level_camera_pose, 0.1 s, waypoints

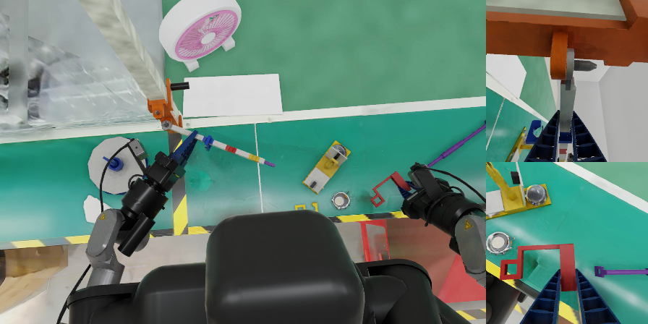R 420 1059 115, -24 87 44, 81 -7 58, 19. L -116 965 226, 57 1 82, -7 -100 6, 14. Camera 1147, 0 99 17, 100 0 0
R605765279476587544581493558019 L471741307557501582493400506014

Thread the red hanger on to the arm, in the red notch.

R605765279476586544581493559000 L471741307557501582493400506000
